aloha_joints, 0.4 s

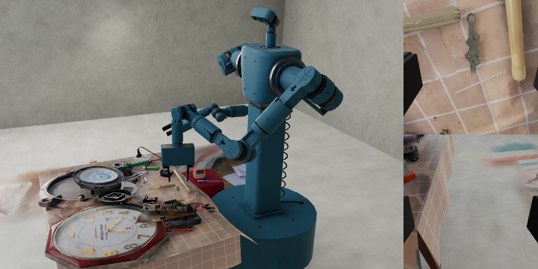R joints 69 -89 75 116 -30 -29 -153, 386 -419 99, 94 1 -35, 2 -100 1, 72. L joints -127 -104 150 -78 -27 108 37, 473 84 57, 0 0 -100, -97 23 0, 72. Camera 945 1678 867, -32 -88 -34, -94 34 0
[-2.223, -1.820, 2.624, -1.365, -0.467, 1.878, 0.643, 1.00, 1.208, -1.551, 1.314, 2.032, -0.521, -0.512, -2.676, 1.00]

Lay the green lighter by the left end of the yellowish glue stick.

[-2.181, -1.716, 2.501, -1.615, -0.489, 2.050, 0.558, 0.99, 1.206, -1.556, 1.315, 2.027, -0.525, -0.507, -2.676, 1.00]
